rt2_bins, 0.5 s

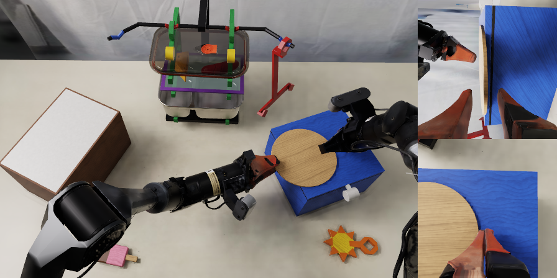R 387 -311 145, 37 16 -91, 37 -93 -2, 0. L 335 -159 124, 37 -92 -9, -5 8 -100, 30. Camera -20 -20 849, 50 0 -86, 1 -100 0

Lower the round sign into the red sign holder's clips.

0 129 124 145 129 130 128 255 132 119 128 120 124 127 182
